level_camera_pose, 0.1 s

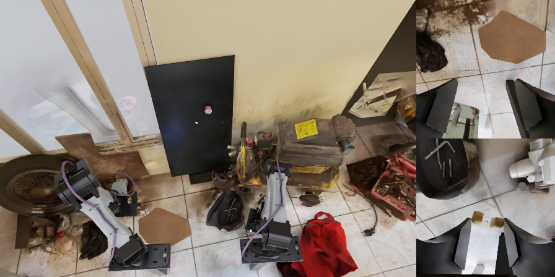R 192 1308 317, -10 92 38, 95 20 -23, 50. L -397 1120 345, 0 91 41, 100 -1 4, 87. Camera 1443, -2 84 54, 100 2 0
R548827329490592538595520477050 L401780336500591541600499504087

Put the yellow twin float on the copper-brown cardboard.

R540826334489591539595521478007
